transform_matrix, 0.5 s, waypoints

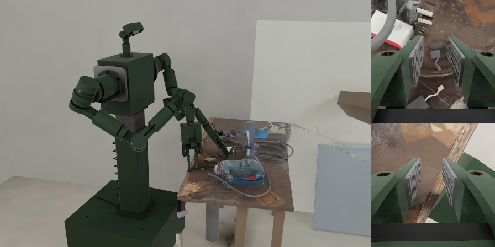R 450 -215 78, 4 4 -100, -85 -53 -6, 25. L 543 96 27, 51 26 -82, 46 -89 0, 27. Camera 943 -1678 857, -32 88 -34, 94 34 0
right matrix: 0.532 -0.846 0.044 0.450 -0.847 -0.531 0.036 -0.215 -0.007 -0.057 -0.998 0.078; gripper: 0.025
left matrix: 0.728 0.455 0.512 0.543 0.375 -0.890 0.258 0.096 0.573 0.004 -0.819 0.027; gripper: 0.027

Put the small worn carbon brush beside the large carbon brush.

right matrix: 0.532 -0.846 0.045 0.450 -0.847 -0.531 0.035 -0.215 -0.006 -0.057 -0.998 0.078; gripper: 0.027
left matrix: 0.729 0.455 0.512 0.542 0.374 -0.891 0.258 0.096 0.573 0.003 -0.819 0.020; gripper: 0.023
